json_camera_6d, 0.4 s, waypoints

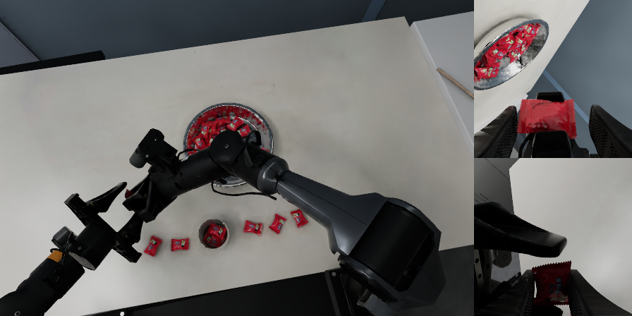R -195 75 569, -85 38 36, 11 -54 83, 27. L -201 80 566, 39 -65 65, -50 -74 -44, 58. Camera 760, -1 -31 -95
{"right": {"position": [-0.195, 0.075, 0.569], "rotation": [-0.514, -0.749, -0.419, 0.111, -0.542, 0.833], "gripper": 0.027}, "left": {"position": [-0.201, 0.080, 0.566], "rotation": [-0.773, 0.152, 0.615, -0.499, -0.745, -0.443], "gripper": 0.058}}

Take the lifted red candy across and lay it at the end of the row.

{"right": {"position": [-0.195, 0.075, 0.569], "rotation": [-0.513, -0.749, -0.419, 0.113, -0.543, 0.832], "gripper": 0.021}, "left": {"position": [-0.200, 0.080, 0.569], "rotation": [-0.776, 0.158, 0.610, -0.493, -0.755, -0.432], "gripper": 0.056}}
